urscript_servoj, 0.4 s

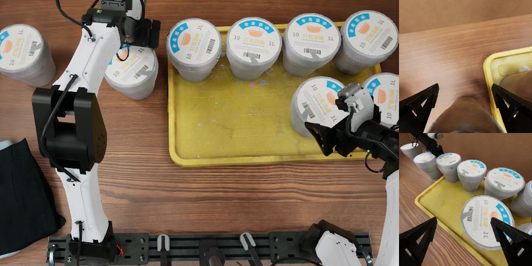R joints -26 62 49 -47 -47 -48, 274 -251 212, 64 50 -58, 59 -81 -5, 93. L joints -8 128 107 -39 1 2, 550 181 113, 50 -8 -86, -16 -99 0, 94. Camera 19 16 897, 30 1 -95, -1 -100 -1
servoj([-0.4602, 1.0852, 0.8593, -0.8162, -0.8179, -0.8392]) # right
rq_move(1) # right
servoj([-0.1384, 2.2325, 1.8664, -0.6792, 0.0206, 0.0390]) # left
rq_move(0) # left

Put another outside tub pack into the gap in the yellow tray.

servoj([-0.1786, 1.0731, 0.8711, -0.6895, -0.6979, -0.6251]) # right
rq_move(0) # right
servoj([-0.1412, 2.0314, 1.6006, -0.6824, 0.0175, 0.0368]) # left
rq_move(1) # left
